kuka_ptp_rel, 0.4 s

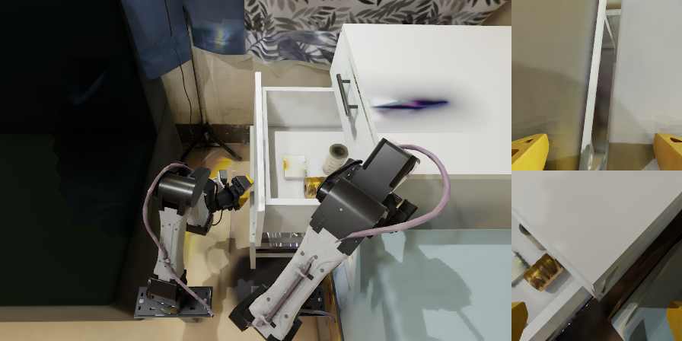R joints -43 60 102 -86 3 2, 142 -304 644, 50 -52 -70, -72 -70 1, 93. L joints -15 130 31 81 41 -78, 361 -46 266, 53 -81 -23, 12 -20 97, 70. Camera -149 -45 1164, 55 -3 -84, -1 -100 2

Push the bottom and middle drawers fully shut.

R: GRIP(93.6)
L: PTP_REL {A1 -11.18, A2 3.43, A3 11.09, A4 -3.85, A5 -6.71, A6 -2.89}
L: GRIP(69.6)
